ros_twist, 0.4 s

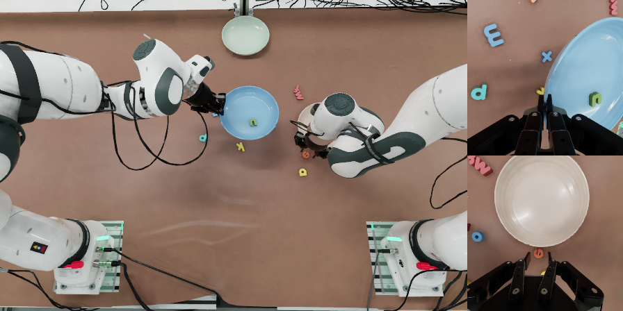R 311 -224 35, 2 0 -100, -51 -86 -1, 44. L 412 89 156, 0 -46 -89, -1 -89 46, 6. Camera -50 26 1044, 33 2 -94, 0 -100 -2

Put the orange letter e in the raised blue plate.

right_twist: {linear: {x: 0.000, y: -0.001, z: -0.012}, angular: {x: 0.00, y: 0.00, z: 0.00}}
right_gripper: {position: 0.044}
left_twist: {linear: {x: 0.000, y: 0.000, z: 0.000}, angular: {x: 0.00, y: 0.00, z: 0.00}}
left_gripper: {position: 0.000}
